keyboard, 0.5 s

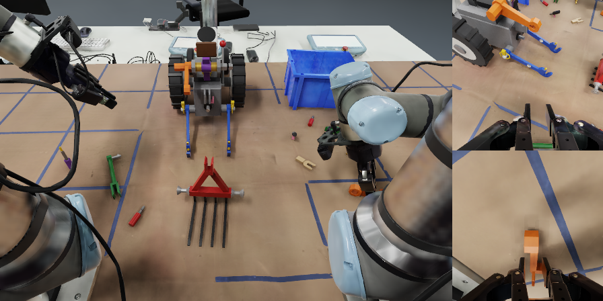R 373 530 406, 39 89 -24, 42 7 91, 26. L -270 351 523, 56 79 25, 44 -3 -90, 22. Camera 562, 1 70 71, 100 -1 0

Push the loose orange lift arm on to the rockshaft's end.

R> a1 x26 L> x1
